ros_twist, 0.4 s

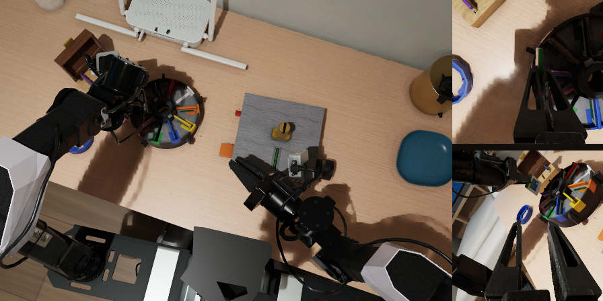R 244 30 182, 51 85 -10, 51 -39 -77, 22. L 342 293 116, 43 17 -89, 36 -93 -1, 3. Camera 99 21 929, 22 5 -98, 21 -98 0

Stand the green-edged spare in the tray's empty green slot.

right_twist: {linear: {x: 0.000, y: 0.000, z: 0.000}, angular: {x: 0.00, y: 0.00, z: 0.00}}
right_gripper: {position: 0.022}
left_twist: {linear: {x: -0.051, y: -0.074, z: 0.012}, angular: {x: 0.01, y: 0.01, z: -0.50}}
left_gripper: {position: 0.000}
